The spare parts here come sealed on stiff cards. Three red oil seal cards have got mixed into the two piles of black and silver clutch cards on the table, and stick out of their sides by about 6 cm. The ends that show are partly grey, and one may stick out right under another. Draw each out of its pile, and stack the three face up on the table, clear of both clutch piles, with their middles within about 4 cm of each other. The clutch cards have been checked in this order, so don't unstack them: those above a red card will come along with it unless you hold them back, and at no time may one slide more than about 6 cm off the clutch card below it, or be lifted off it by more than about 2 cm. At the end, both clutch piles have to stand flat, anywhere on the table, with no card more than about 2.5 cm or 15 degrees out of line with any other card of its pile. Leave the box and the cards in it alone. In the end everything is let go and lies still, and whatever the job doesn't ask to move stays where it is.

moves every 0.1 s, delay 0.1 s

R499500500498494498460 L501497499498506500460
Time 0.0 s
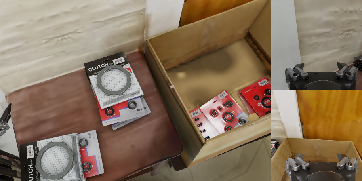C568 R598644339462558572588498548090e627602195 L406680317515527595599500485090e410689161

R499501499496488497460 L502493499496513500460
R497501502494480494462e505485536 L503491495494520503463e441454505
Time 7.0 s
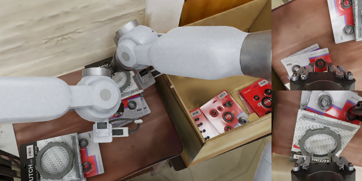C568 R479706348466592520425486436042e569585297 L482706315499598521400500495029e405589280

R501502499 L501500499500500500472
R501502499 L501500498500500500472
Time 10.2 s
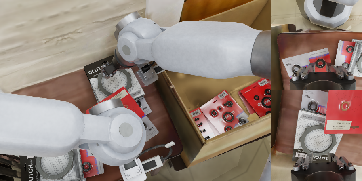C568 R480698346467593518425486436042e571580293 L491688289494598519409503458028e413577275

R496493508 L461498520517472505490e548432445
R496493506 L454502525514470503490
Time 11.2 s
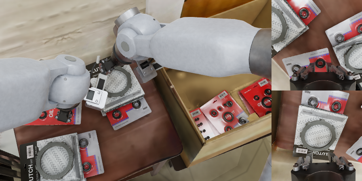C568 R479696348466592520424486436042e569579293 L451701312479598506482502402028e423562263

L487535506
L492532502
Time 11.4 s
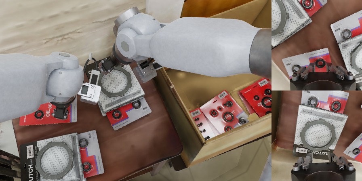C568 R479696348466592520424486436042e569579293 L447708315479598504485500401028e422566268

L496525501
L496519500
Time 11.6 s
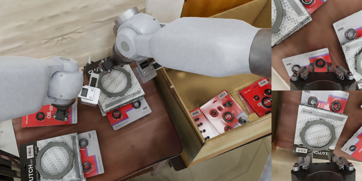C568 R479696348466592520424486436042e569579293 L446714315480598503485500401028e422569272

L497510501e507502505
L497504500e507498501
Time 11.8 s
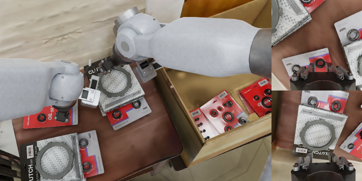C568 R479696348466592520424486436042e569579293 L446717315480598503486500401028e422571274

L497500501
L498499501
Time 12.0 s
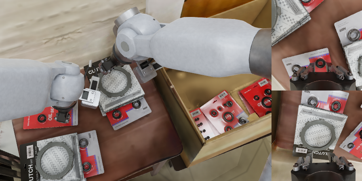C568 R479696348466592520424486436042e569579293 L446718315479598503486500401028e423571274

L498500501
L498500500
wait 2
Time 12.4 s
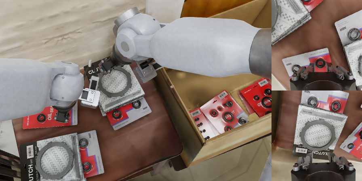C568 R479696348466592520424486436042e569579293 L446718315479598503486500401028e423571274

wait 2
R502498496501501499500 L500500500500500500515
R503496491502504498500 L500500500500500500515
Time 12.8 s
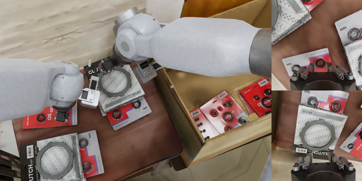C568 R479696347466592520424486436042e569578292 L445718315479598503486500401029e423571274

R506498480502504497500 L500487500500500500512
R508501471502504497500 L499473500
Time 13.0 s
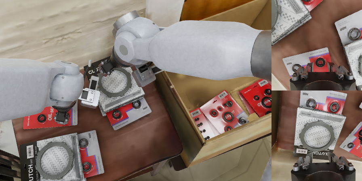C568 R480695345468592523422488439042e569576291 L445717315479598503486500401040e423570273

R511504461501504497500 L500454509501502499500
R514505455501504497500 L500443516500503499500
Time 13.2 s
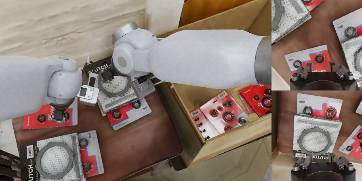C568 R481695339471592525419491442042e569573288 L445710315479598502485499401041e423566269

R515506452501504497500 L509447536501513499500
R514506451501504497500 L518457550501524499500
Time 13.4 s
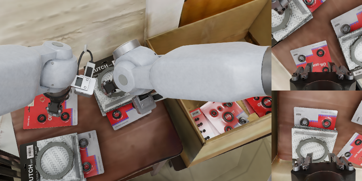C568 R484696331473592527417493445042e570571285 L445700319480598503480498402041e424562264

R512506456502503497500 L531473552500528499500e500512516
R511507461502503497500 L540483552500529499500e497522527
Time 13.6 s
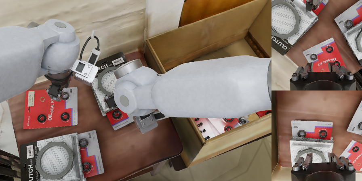C568 R487697322476592530415495448042e570568283 L449692328480598506462498408041e426562264

R509507468501503497500e498499500 L551494544498529498500
R508507474501503497500e498503504 L553497542498529499500
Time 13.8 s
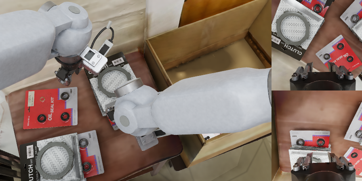C568 R489698315479592532413497450042e569567281 L458690338482598509443497418041e426565270

R503506484500503498500 L550501534499527500500e511529532
R502506492500502498500 L545504529499525500500e502532530
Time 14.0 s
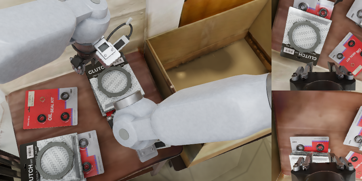C568 R490700310481593533412499452042e569567282 L468689345484598511427496432041e430570275

R500503499 L535509517498519498500
R500502499e506509508 L522510510499514499500
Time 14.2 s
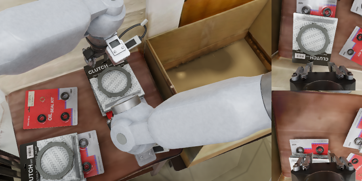C568 R490700310483593533412500453042e567567283 L476691350486598513416495445041e431575281

Re508509508 L509506504500507499500e495513509
L504502502e492510506
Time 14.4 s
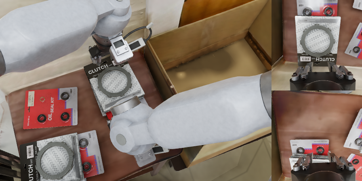C568 R490701309483593533411501454042e568569284 L479692352487598514412495453041e432578283

hold
hold
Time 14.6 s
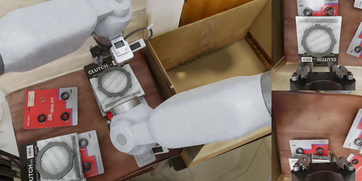C568 R490701309483593533411500454042e569569285 L479693352488598514412496453041e430579284

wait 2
R500504502 L503506494
R498508504 L507513487
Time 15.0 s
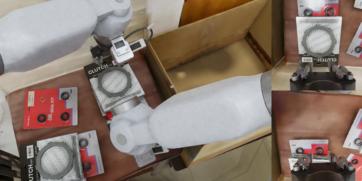C568 R490701309483593533412500453042e568570285 L480693352488598514412496453041e430580284

R497512506 L508520484e492515509
R496514507e498516516 L507523487e490521512
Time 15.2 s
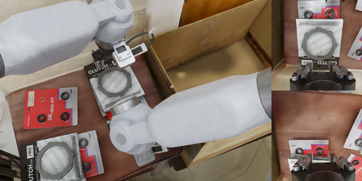C568 R490703310483593533412500453042e568571286 L481696350488598515412496453041e429581284

R497514507e500518517 L505523491
R496513506 L502520496
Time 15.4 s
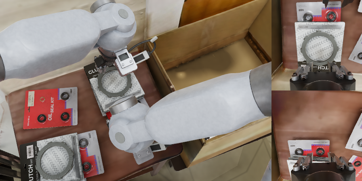C568 R489706311483593533412501453042e567574289 L482700348488598514412496453041e428584286

R496511506 L500515500e493518509
R497511506 L498512500e491520508
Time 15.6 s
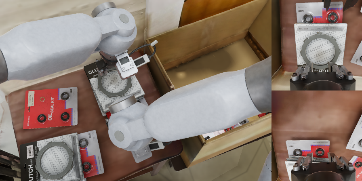C568 R488708312483593533412500453042e566576291 L482704348488598514412496453041e427587288

R498510505e502516512 L501508500
R498509505e505518512 L501505501
